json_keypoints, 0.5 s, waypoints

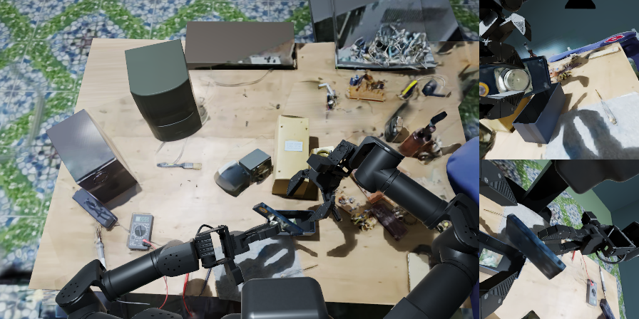R 357 -112 199, -53 55 -64, 84 45 -31, 108. L 318 -40 167, 36 -84 -40, 25 50 -83, 41. Camera 78 57 1282, 40 0 -92, -4 -100 -2
{"right": {"points": [420.8, -178.8, 276.1, 303.3, -141.3, 218.8, 410.4, -83.5, 179.7]}, "left": {"points": [274.5, 60.7, 214.9, 325.8, -25.0, 141.7, 310.6, -55.5, 192.3]}}

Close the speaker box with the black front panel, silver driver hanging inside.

{"right": {"points": [422.8, -192.3, 283.6, 308.4, -125.8, 252.2, 413.9, -99.0, 185.2]}, "left": {"points": [276.5, 45.6, 204.1, 331.0, -58.2, 176.6, 319.9, -66.0, 191.3]}}
